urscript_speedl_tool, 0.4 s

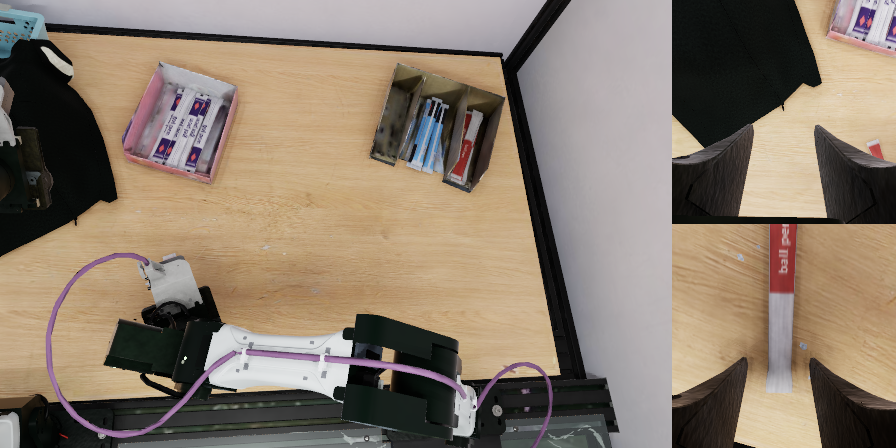R -111 833 137, -22 84 50, 92 -1 40, 48. L -324 648 309, -3 66 75, 100 0 4, 47. Camera 853, 14 92 38, 99 -15 0

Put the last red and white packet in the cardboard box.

speedl(in_tool([-0.001, -0.001, 0.003, 0.00, 0.00, 0.00]), a=5) # right
rq_move(117) # right
speedl(in_tool([0.000, 0.000, 0.000, 0.00, 0.00, 0.00]), a=5) # left
rq_move(118) # left
